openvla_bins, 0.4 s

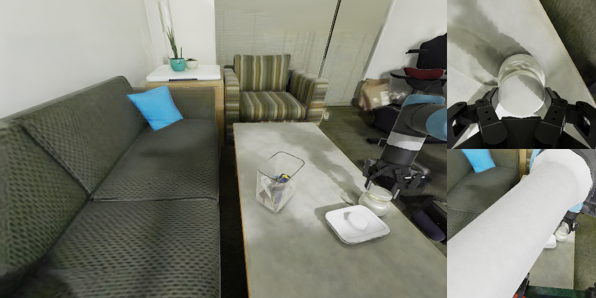R 525 136 598, -10 93 35, 81 28 -52, 60. Camera 529, -1 -84 -55

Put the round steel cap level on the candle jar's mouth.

127 131 125 128 128 128 61
